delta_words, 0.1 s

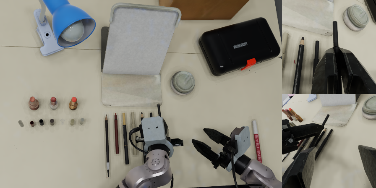R 348 785 144, -69 38 61, 72 40 56, 58. L 246 818 186, 21 55 81, 89 -45 8, 8. Camera 874, 22 93 29, 97 -23 0

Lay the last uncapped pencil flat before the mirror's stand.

R right 21 up 2 tipaway 5 tipright 9 open 1 L right 8 down 12 near 4 tipnear 3 cw 1 tipleft 5 close 8
